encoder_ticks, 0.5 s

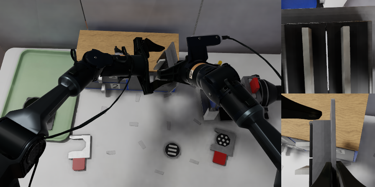R joints 29 90 -81 -9 41 24, 399 -97 291, 61 29 -74, 25 -95 -17, 4. L joints -26 114 -90 -72 40 -74, 420 -59 260, 30 -85 -44, 95 21 23, 98. Camera -17 -7 956, 44 1 -90, 3 -100 0
2383,3077,1130,1941,2518,2323,4,1750,3347,1026,1227,2501,1201,98

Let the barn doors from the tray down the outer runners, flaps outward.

2383,3073,1126,1943,2512,2321,0,1751,3347,1029,1236,2502,1195,99
